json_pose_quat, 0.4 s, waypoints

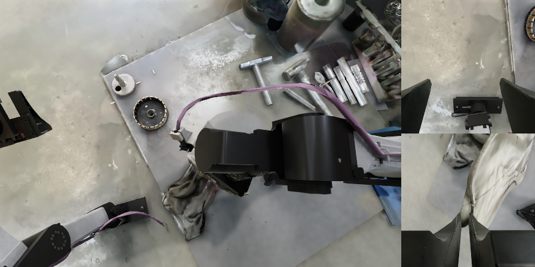R 33 -40 334, -6 47 -88, 65 -65 -39, 9. L 281 378 308, 45 0 -89, 1 -100 0, 87. Camera 73 -3 784, 18 -5 -98, -27 -96 0
{"right": {"position": [0.033, -0.040, 0.334], "rotation": [0.236, -0.908, -0.343, -0.056], "gripper": 0.009}, "left": {"position": [0.281, 0.378, 0.308], "rotation": [0.000, 0.973, 0.007, 0.231], "gripper": 0.087}}

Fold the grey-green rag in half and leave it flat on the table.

{"right": {"position": [0.000, 0.011, 0.315], "rotation": [0.195, -0.919, -0.335, -0.078], "gripper": 0.000}, "left": {"position": [0.281, 0.378, 0.309]}}
